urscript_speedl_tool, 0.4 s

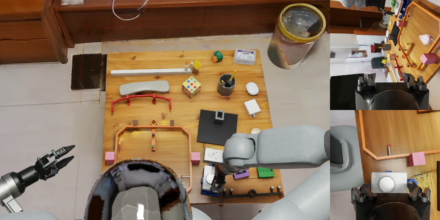R 165 1252 340, -17 99 2, 13 0 99, 86. L -292 1074 372, 73 30 61, -23 95 -19, 66. Camera 1318, 0 90 44, 100 0 0

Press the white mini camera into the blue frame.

speedl(in_tool([-0.006, -0.001, 0.017, 0.02, 0.09, -0.01]), a=5) # right
rq_move(141) # right
speedl(in_tool([0.000, 0.000, 0.000, 0.00, 0.00, 0.00]), a=5) # left
rq_move(88) # left
